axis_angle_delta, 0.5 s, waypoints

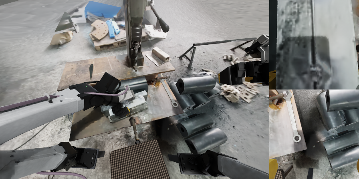R 277 -349 319, 51 2 -86, 3 -100 0, 94. L 254 77 105, 21 -50 -84, -92 -40 1, 74. Camera 45 16 560, 57 3 -82, 4 -100 0

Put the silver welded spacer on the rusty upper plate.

right position: 0.0 0.0 0.0; rotation: -0.21 -0.56 0.80 0.1
left position: -0.7 0.5 4.4; rotation: -0.68 -0.68 -0.29 4.8; gripper: 3.4
